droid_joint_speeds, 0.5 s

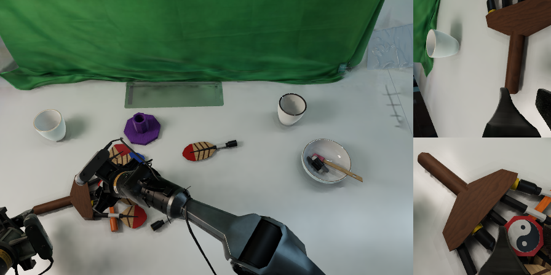R joints 56 145 -125 -4 30 -1, 344 243 41, 33 53 -78, 86 -51 1, 41. L joints 51 77 -14 87 -40 29, 247 394 64, 76 -1 -65, -63 -29 -73, 34. Camera 12 15 824, 51 -2 -86, -1 -100 2

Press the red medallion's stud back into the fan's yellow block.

[0.00, -0.05, -0.02, -0.01, -0.05, 0.00, 1.00, 0.00, 0.00, 0.00, 0.00, 0.00, 0.00, 0.66]
